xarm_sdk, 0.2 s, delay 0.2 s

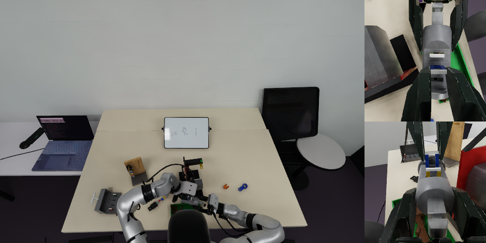R 229 -46 118, 33 94 -7, 94 -33 -3, 36. L 241 -12 153, -14 -46 -88, -95 32 -1, 15. Camera -55 12 1009, 67 -2 -75, -5 -100 -2
right.set_servo_cartesian([229.2, -46.4, 118.0, -159.5, -85.8, 50.2])
right.set_gripper_position(374)
left.set_servo_cartesian([241.2, -12.4, 152.7, -179.0, -28.7, -108.9])
left.set_gripper_position(159)

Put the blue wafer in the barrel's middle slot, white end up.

right.set_servo_cartesian([229.5, -46.5, 118.1, -159.6, -85.8, 50.3])
right.set_gripper_position(0)
left.set_servo_cartesian([242.5, -13.0, 151.5, -180.7, -28.7, -108.4])
left.set_gripper_position(0)
